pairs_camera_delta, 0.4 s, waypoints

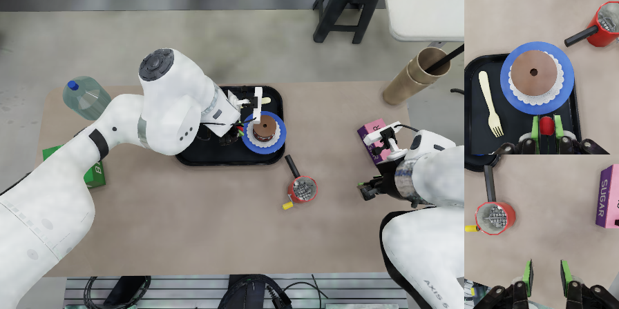R 334 71 689, -4 14 99, 92 -39 9, 40. L 17 -68 773, 42 24 87, -2 97 -25, 20. Camera 875, -1 -25 -97

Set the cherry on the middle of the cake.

R: position x=+0 y=+0 z=+0 rotation rx=-0.1 ry=+0.1 rz=+0.0 grip=-1 | L: position x=+62 y=-22 z=-40 rotation rx=-0.1 ry=-0.4 rz=+0.1 grip=-20
